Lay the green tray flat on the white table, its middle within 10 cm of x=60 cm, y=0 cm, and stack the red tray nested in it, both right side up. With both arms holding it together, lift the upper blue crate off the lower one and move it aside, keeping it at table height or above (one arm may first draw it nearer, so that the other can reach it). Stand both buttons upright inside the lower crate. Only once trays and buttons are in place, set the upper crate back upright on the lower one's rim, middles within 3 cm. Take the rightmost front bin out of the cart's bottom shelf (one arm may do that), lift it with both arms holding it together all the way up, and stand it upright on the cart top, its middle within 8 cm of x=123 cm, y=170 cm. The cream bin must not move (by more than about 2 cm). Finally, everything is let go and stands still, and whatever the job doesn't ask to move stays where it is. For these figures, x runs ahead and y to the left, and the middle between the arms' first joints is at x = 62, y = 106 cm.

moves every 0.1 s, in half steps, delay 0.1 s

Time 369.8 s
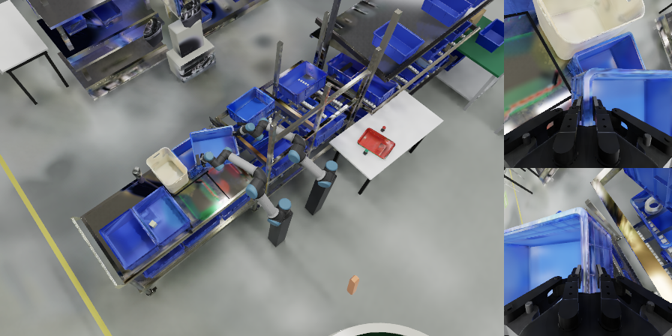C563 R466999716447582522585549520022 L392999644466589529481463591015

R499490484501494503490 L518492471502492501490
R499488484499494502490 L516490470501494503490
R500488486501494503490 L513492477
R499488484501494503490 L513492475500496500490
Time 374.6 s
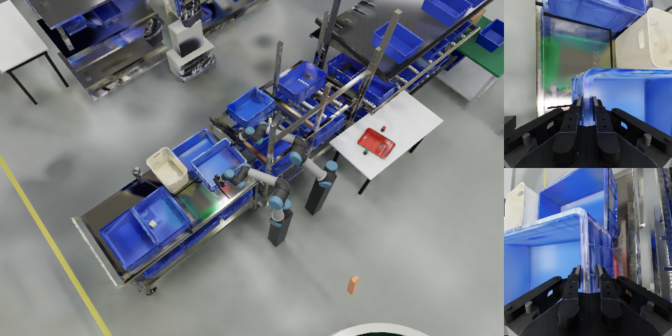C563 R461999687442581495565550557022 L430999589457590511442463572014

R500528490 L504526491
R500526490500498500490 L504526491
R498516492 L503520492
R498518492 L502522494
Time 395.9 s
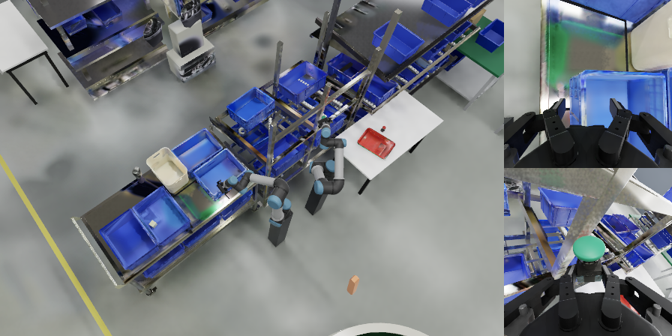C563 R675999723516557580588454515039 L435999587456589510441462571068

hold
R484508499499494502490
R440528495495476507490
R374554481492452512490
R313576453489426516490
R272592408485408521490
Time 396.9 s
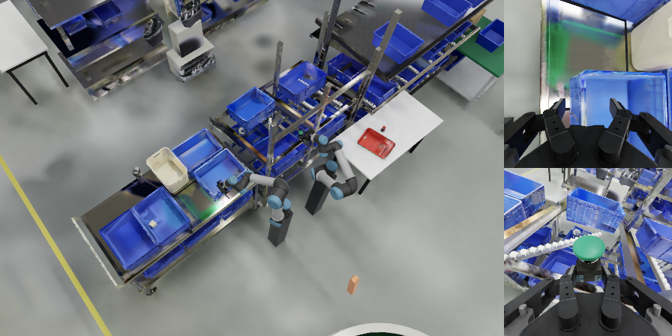C563 R616999690440564548547479586039 L435999587456589510441462571068

R397556297481422516490
R413546320484432513490
R449534328485442511490
R467532329483444510490
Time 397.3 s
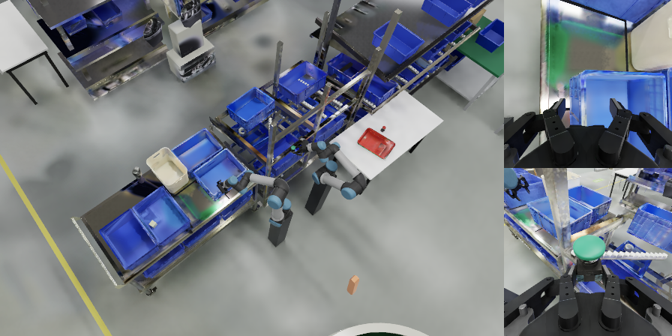C563 R602999662423562516513490599038 L435999587456589510441462571068

R474536299479436512490
R492518375487460508490
R499508446495482504490
R501502488
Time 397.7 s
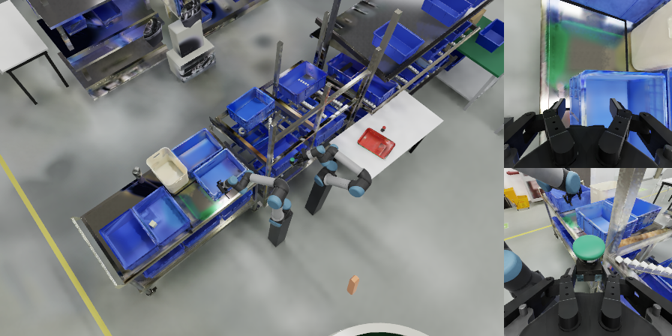C563 R599999634419557486483500599038 L435999587456589510441462571068

hold
hold
hold
hold
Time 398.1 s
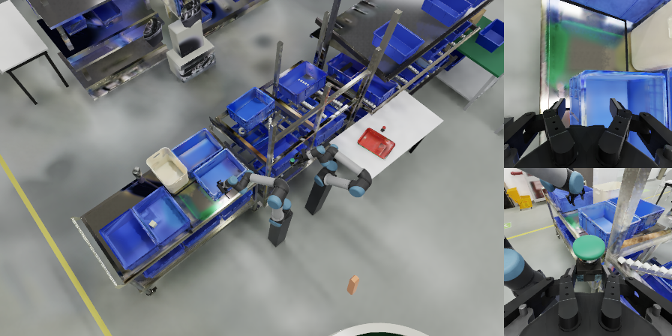C563 R599999634419557486482500598038 L435999587456589510441462571068

L503498502
L512492508498508499500
L525482520498518499500
L539472532498528499500
L551462542499536497500
L565454547499544497500
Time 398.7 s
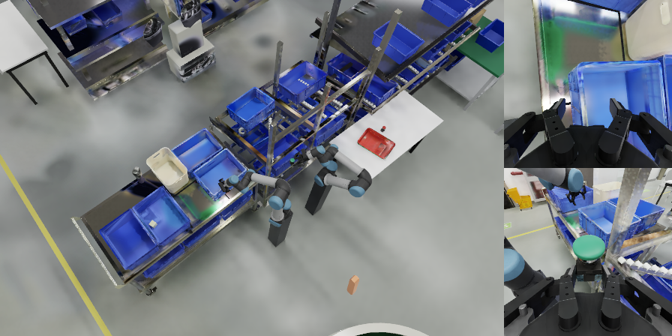C563 R599999634419557486482500598038 L441999592459590516452463580068

L577446553501552498500
L592438557502560501500
L604434557501564503500
L615432555502570504500
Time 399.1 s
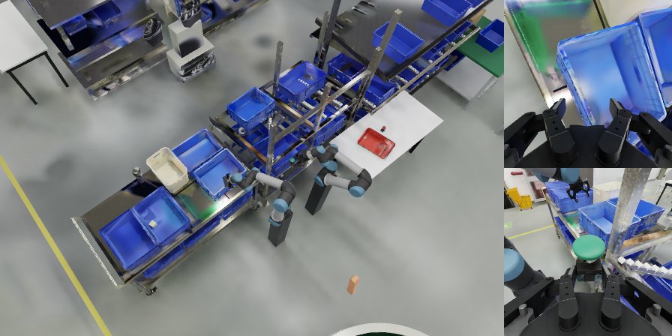C563 R599999634419557486482500598038 L457999602467590530483463591068

L624430552505572506500
L633428546507576507500
L641428539508576510500
L645428532511578512500
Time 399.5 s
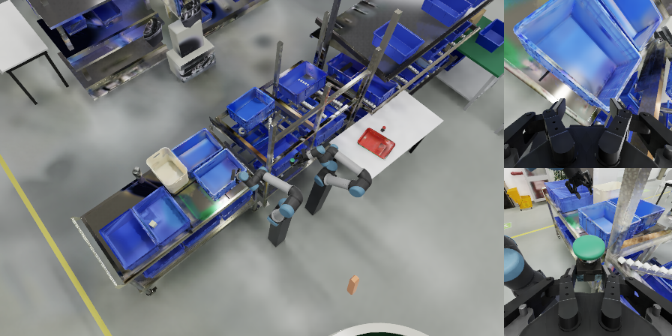C563 R599999634419557486482500598038 L480999611481587546529460587068

L648430525513576514500
L648434518516576516500
L648438508516574516500
L644442500519570515500
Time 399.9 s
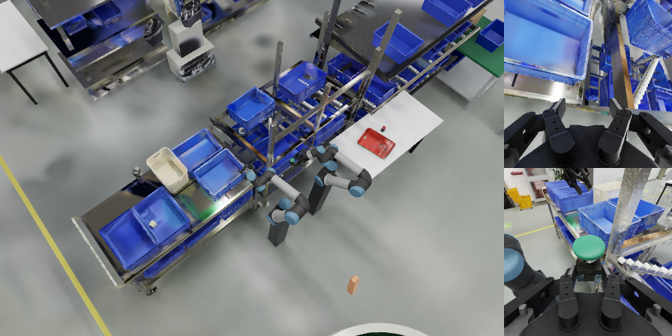C563 R599999634419557486482500598038 L507999614499581559569458559068

L637444492520566516500
L628450487520562516500
L620456481520556516500
L607462479520550514500
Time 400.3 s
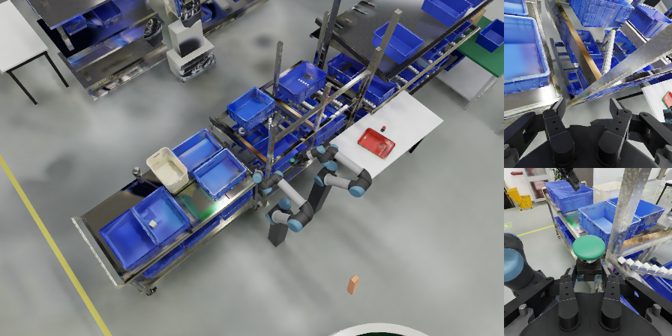C563 R599999634419557486482500598038 L531999612516574566590461521068

L594468477521544512500
L578474479518538510500
L564480481513530509500
L546486486510522507500
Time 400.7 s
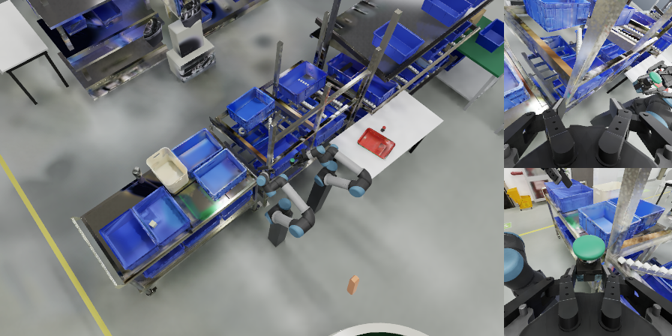C563 R599999634419557486482500598038 L547999608528567568594467494068

L528492491507512505500
L512498496503506502500
hold
hold
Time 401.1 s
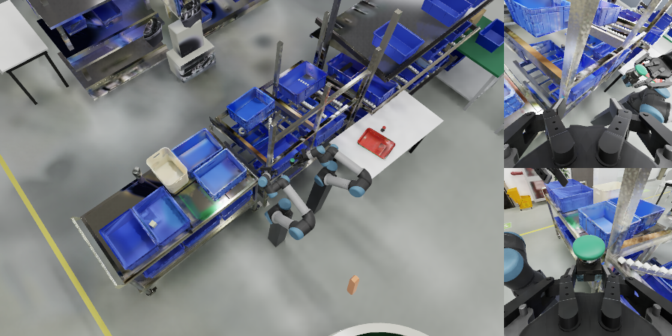C563 R599999634419557486482500598038 L550999607530566569594470487068

hold
hold
L502500504498504499500
L510498514497512505500
L521492529495526511500
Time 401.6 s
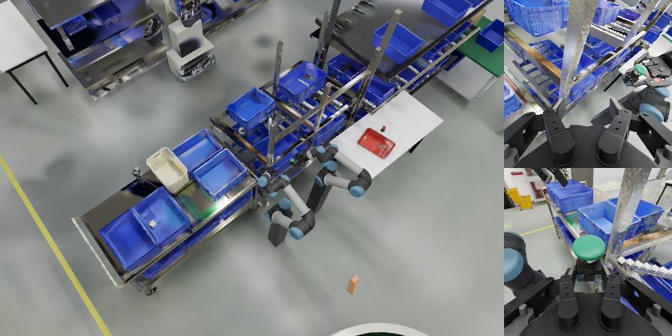C563 R599999634419557486482500598038 L551999608532567567594470485068

L535488544492542519500
L549484556490556522500
L562484562491566528500
L574482566491572530500
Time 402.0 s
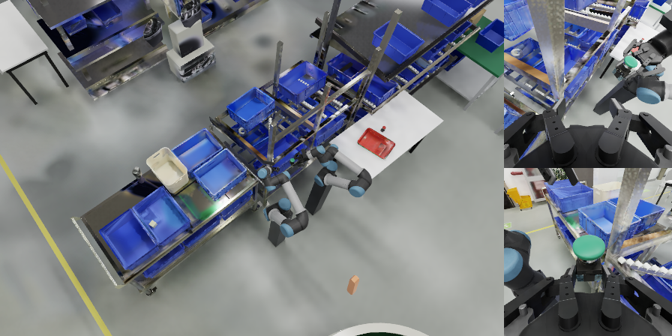C563 R599999634419557486482500598038 L559999617542575551588481457068

L585482564492578533500
L596482562494580533500
L602484553497580532500
L600484545499578529500
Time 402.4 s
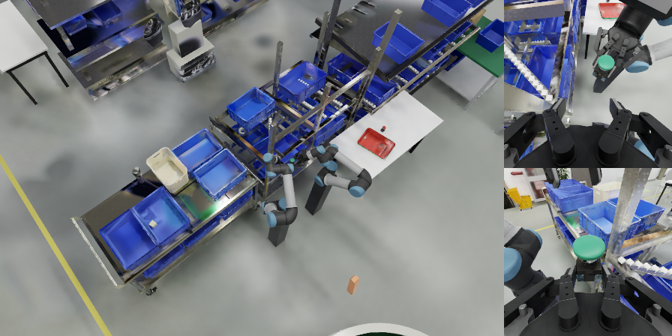C563 R599999634419557486482500598038 L576999628544586526559494419068

L594486533499572526500
L582488525500560522500
L566490517500546517500
L541494511500528510500
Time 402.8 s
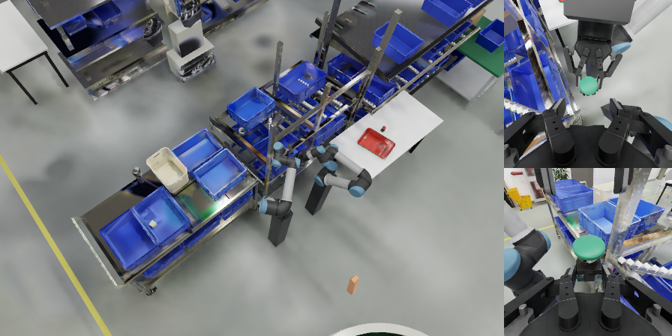C563 R599999634419557486482500598038 L592999633538592508523499403068

L518496505499512504500
L503498502
hold
hold
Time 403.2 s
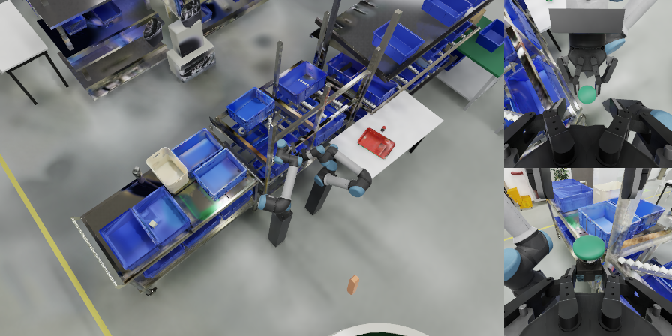C563 R599999634419557486482500598038 L594999633537593506518499402068

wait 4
L509528504
L529580508
L536602508
L524566504
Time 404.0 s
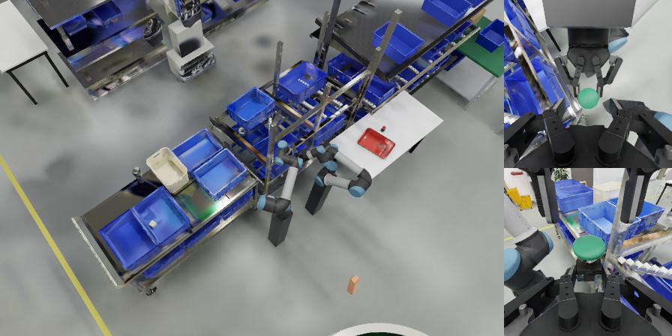C563 R599999634419557486482500598038 L598999635537593506518500402068

L507520500
hold
hold
hold
L501502498500500500460
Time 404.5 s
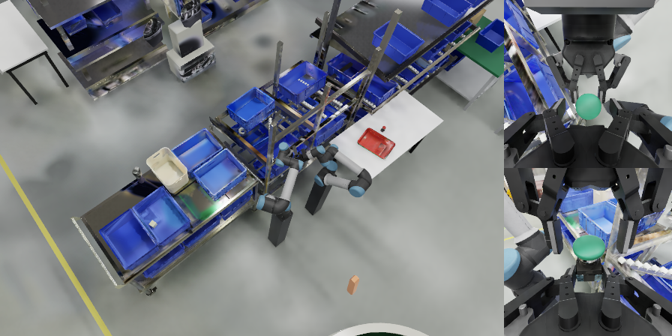C563 R599999634419557486482500598038 L599999635537593506518500402068

L500502500500500500460
L500500500500502500460
L500500500500502500460
L500500500500500500462
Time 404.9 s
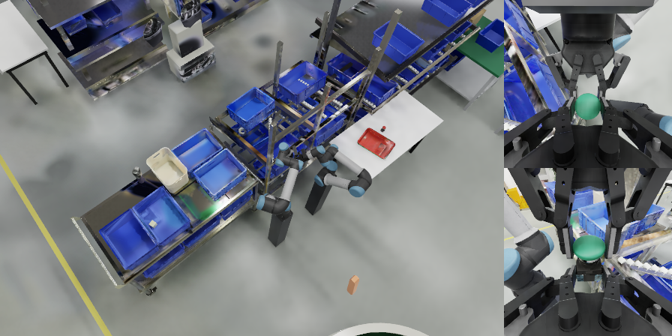C563 R599999635419557486482500598039 L599999635537593506517500401037

L500500500500500500463
L500500500500500500463
L500500500500500500463
hold
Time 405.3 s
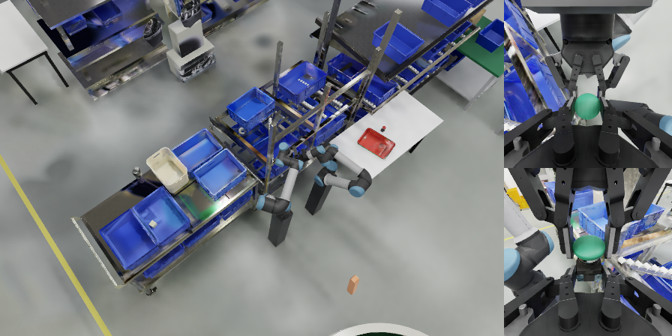C563 R599999635419557486482500598038 L599999635537593506517500402037

hold
hold
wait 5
R498500499500500500534
R498500499500500500534
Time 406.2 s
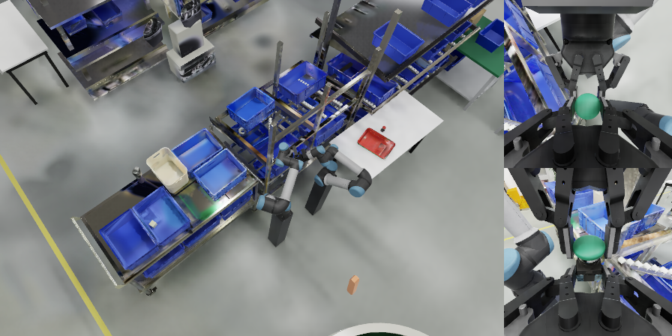C563 R599999635419557486482500598038 L599999635537593506518500402037

R500500500500500500534
R501500498500500500528
R501500498500500500515
hold
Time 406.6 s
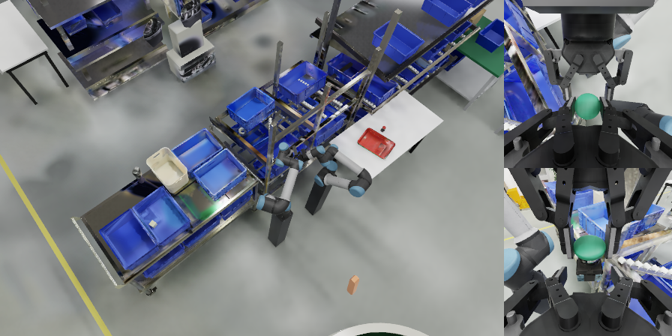C563 R599999634419557486482500598072 L599999635537593506518500402037

hold
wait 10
L500460500
L500420500
L502390501
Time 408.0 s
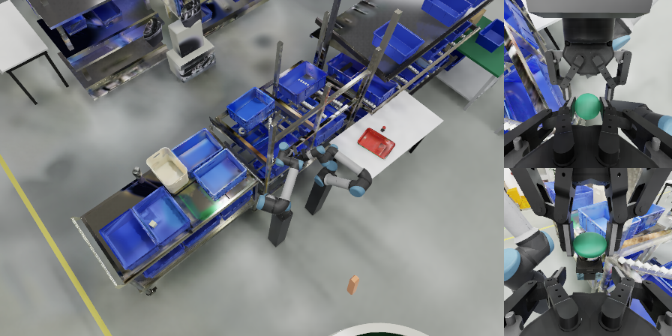C563 R599999634419557486482500598072 L599999635537593506518499402037

L502392501
L500430500
L500470500
hold
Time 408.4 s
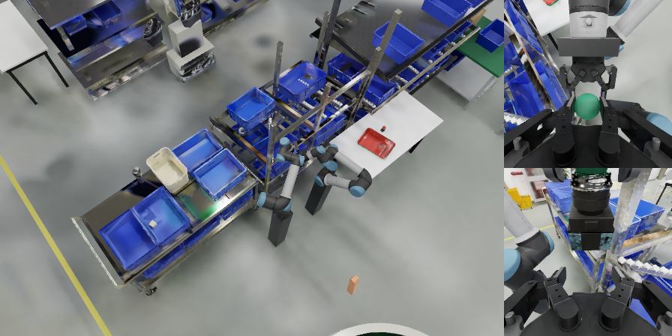C563 R599999634419557486482500598072 L599999635537593506518499402037

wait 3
L487496501502496501490
L453490497502486501490
L408482490501472503490
L365474474501458503490
L338468456499448504490
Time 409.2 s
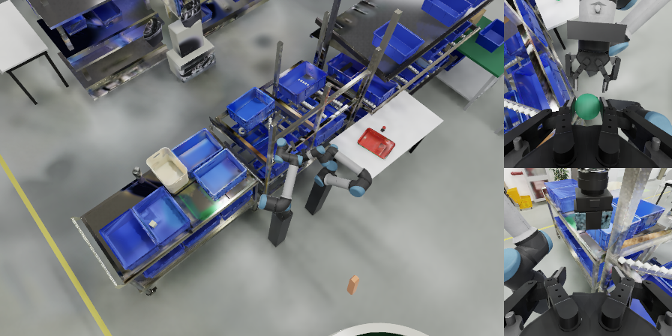C563 R599999634419557486482500598072 L585999633534593511532500405037

L328466432499442504490
L331464410498440506490
L345466393497440505490
L369468387497442505490
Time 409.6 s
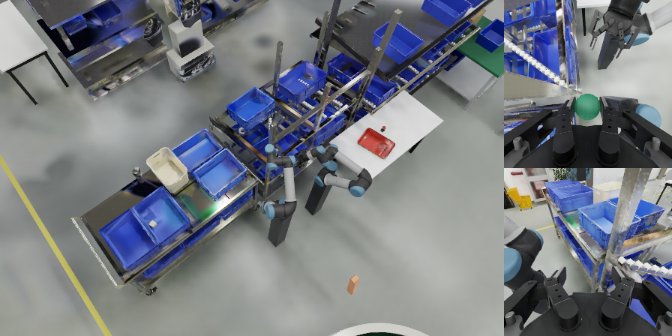C563 R599999634419557486482500598072 L554999618525595521565500424037

L399474393498450503490
L431478411498460503490
L461486441499476502490
L485492473500488500490
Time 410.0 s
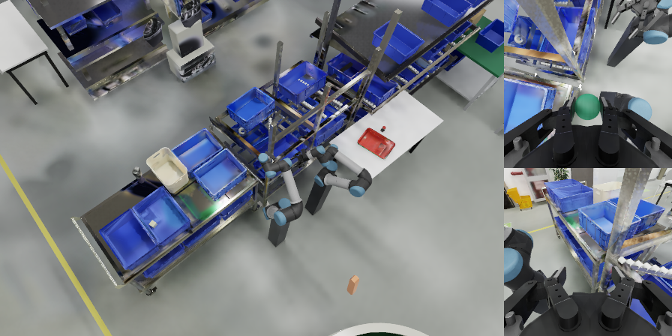C563 R599999634419557486482500598072 L540999602517595525583500444037

L496496492
hold
hold
hold
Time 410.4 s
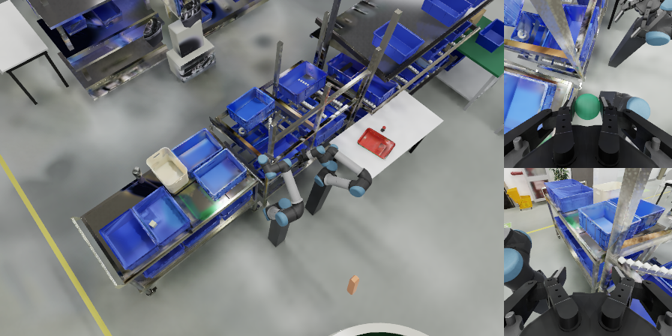C563 R599999634419557486482500598072 L539999601517595526584500445037

hold
L494498505
L480494525499494502490
L454488556499486502490
L427484588499478502490
L399484618499470502490
L374490639499464502490
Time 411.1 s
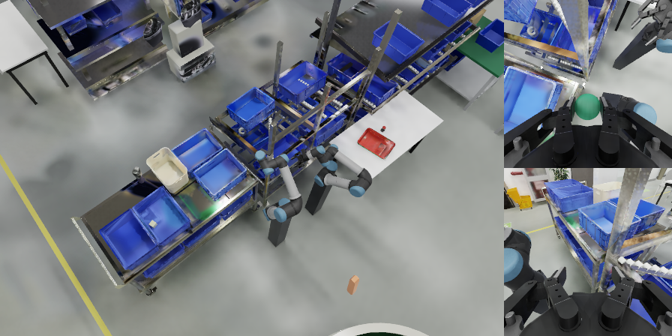C563 R599999634419557486482500598072 L527999615513595527590500455037

L349502655501458503490
L326520667502456501490
L304540674502452501490
L287564674500448500490
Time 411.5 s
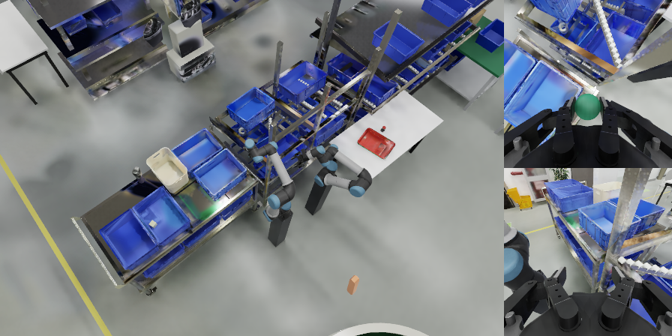C563 R599999634419557486482500598072 L497999645504595530598501482037

L272588668502446501490
L265614656502446501490
L263636638504446501490
L267656619504446501490
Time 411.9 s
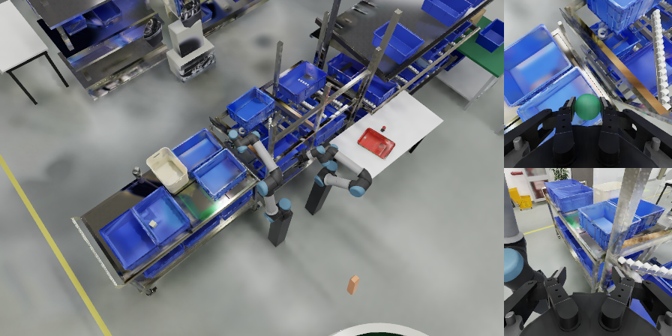C563 R599999634419557486482500598072 L455999674493595531599502516037

L279668595504448501490
L293676574504452501490
L313678553504456501490
L335670534504460501490
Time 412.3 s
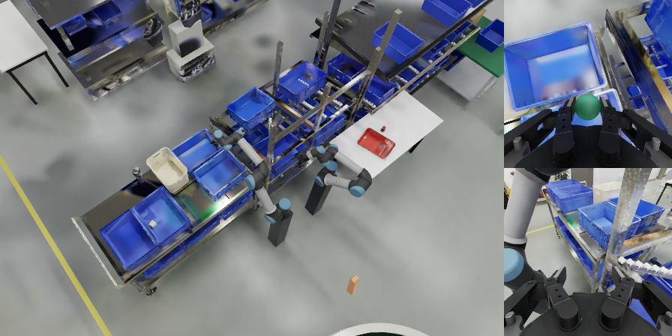C563 R599999634419557486482500598072 L416999689483594530589501546037

L363656519504464501490
L392632508504472501490
L423600503504480501490
L451562500503488499490
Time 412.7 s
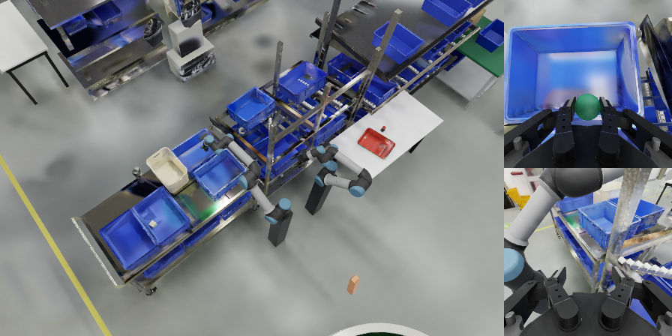C563 R599999634419557486482500598072 L395999692477593529578500562037

L478530500500494500490
L493512500
L500506500
hold
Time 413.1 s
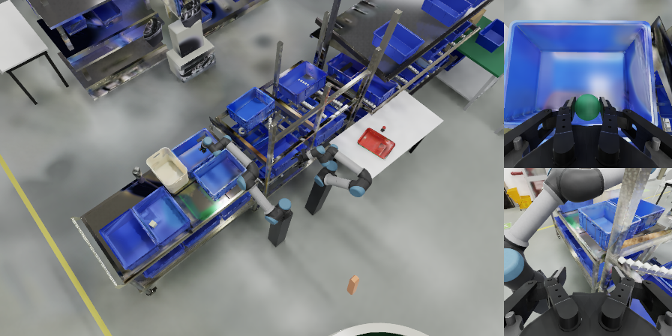C563 R599999634419557486482500598072 L392999692476593529577500564037

hold
hold
hold
L484556516
L455686544
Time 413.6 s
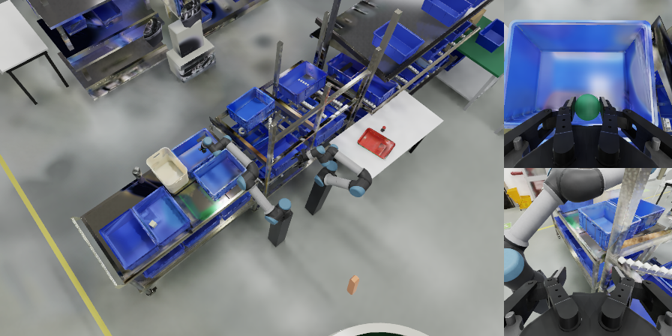C563 R599999634419557486482500598072 L392999692476593528577500564037

L436804560
L457730541
L478658521
L494560505
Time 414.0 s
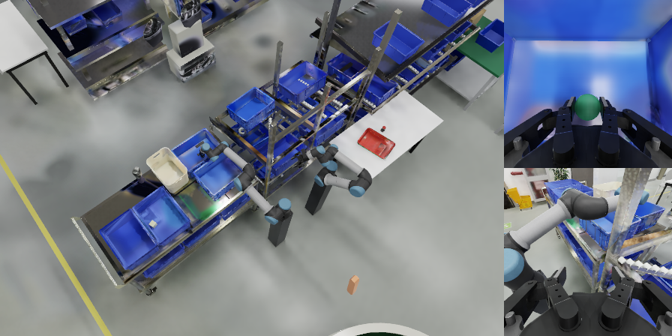C563 R599999634419557486482500598072 L383999700476593528577500564037

L495546504
hold
hold
hold
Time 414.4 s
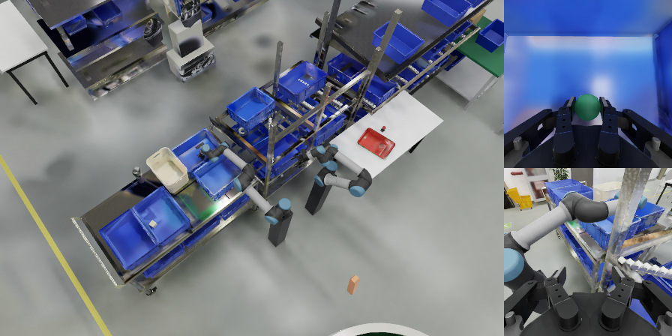C563 R599999634419557486482500598072 L383999700476593528577500564037

hold
L500514500
L500526500
L500528500
L501520498
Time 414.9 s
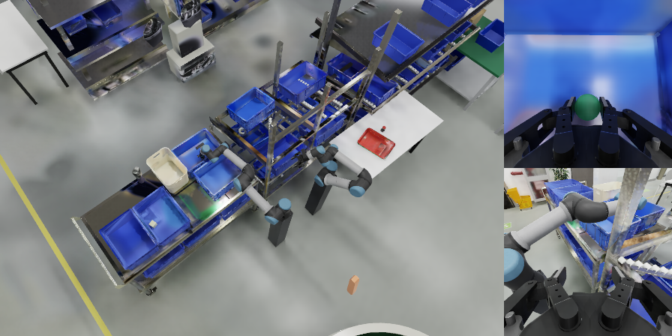C563 R599999634419557486482500598072 L383999701476593529577500564037

L501514498500500500521
L501512498498500499521
L501508498498500499523
L501508498498500499518
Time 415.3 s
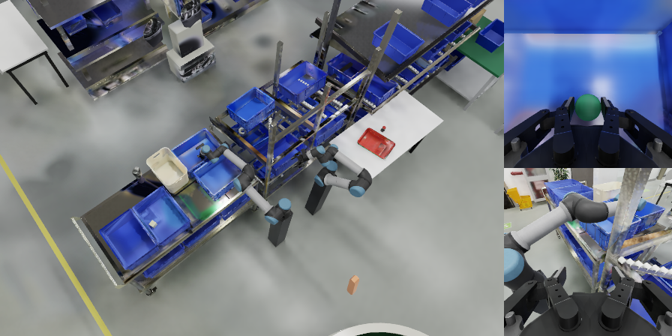C563 R599999634419557486482500598072 L383999701476593528577500564054

L503504499500500500506
hold
L500470500500500500505
L500440500500500500505
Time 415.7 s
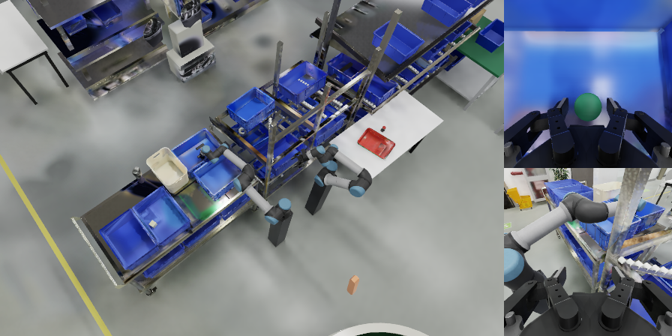C563 R599999634419557486482500598072 L383999700476593528577500564060

L505410496500500500508
L508396491
L515378481
L520372475
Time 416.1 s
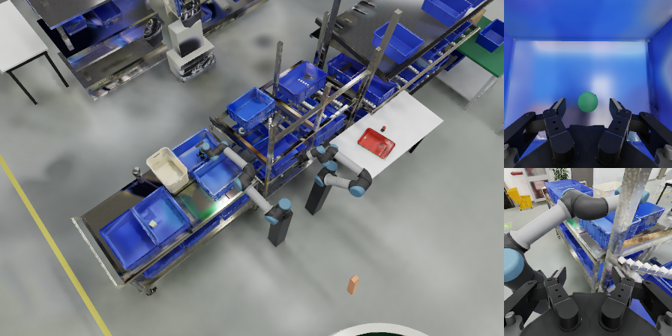C563 R599999634419557486482500598072 L384999699476593528577500564068

L526364469
L526364469
L524366468
L524368468
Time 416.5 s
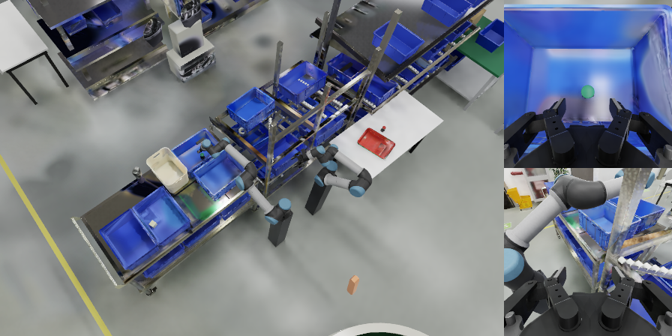C563 R599999634419557486482500598072 L389999694476593528577500564068

L515414479
L507458490
L498490499
L498494499
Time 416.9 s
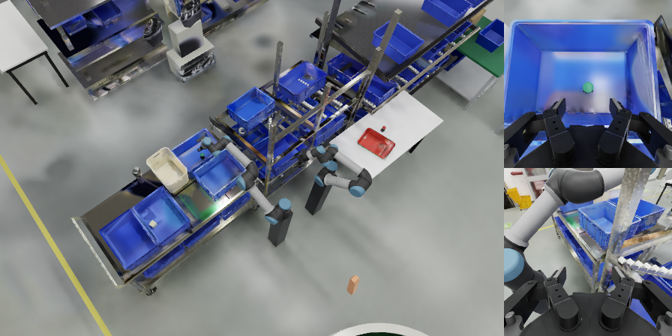C563 R599999634419557486482500598072 L391999691476593528577500564068

L499494497
L501498498
hold
hold
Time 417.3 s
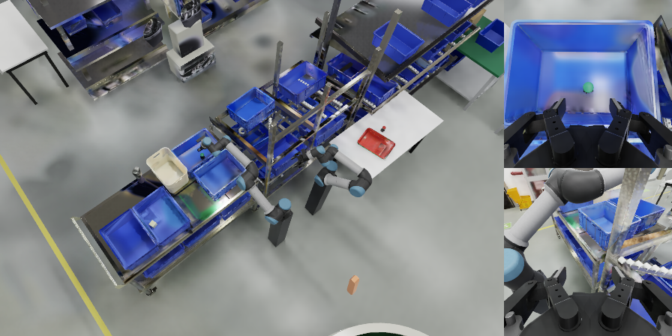C563 R599999634419557486482500598072 L391999691476593528577500564068

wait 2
R500506514498504496500
R500526553495518489500
R504554607492536477500
R519584662489556463500
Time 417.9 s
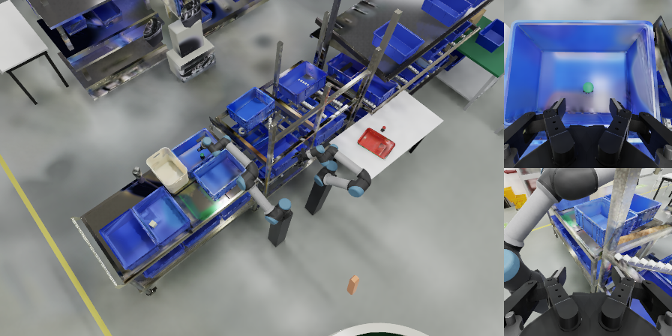C563 R599999643422562492493503600072 L391999691476593528577500564068

R549608699483572451500
R589624720478584444500
R635632720472592439500
R682632704468598434500
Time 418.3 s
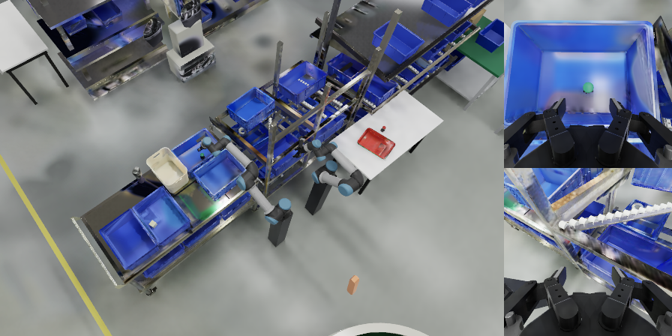C563 R613999681450585516544509589072 L391999691476593528577500564068

R723624669465600432500
R751610625461596429500
R763590577456592433500
R757566532456584438500
